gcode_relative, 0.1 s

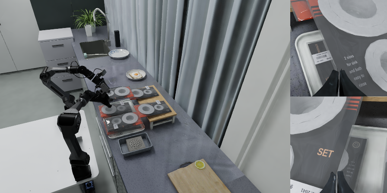R 275 16 171, 74 33 -58, 28 -94 -18, 0. L 285 165 173, 65 -44 -62, -41 -89 20, 0. Camera 84 -1063 977, 31 75 -59, 92 -38 0

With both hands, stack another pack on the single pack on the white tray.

T1 G91 G1 X-7.2 Y-0.1 Z-2.7 A-0.1 B0.4 C-0.1 S0.0
T2 G91 G1 X-7.3 Y-0.4 Z-3.2 A-0.1 B0.4 C0.2 S0.0
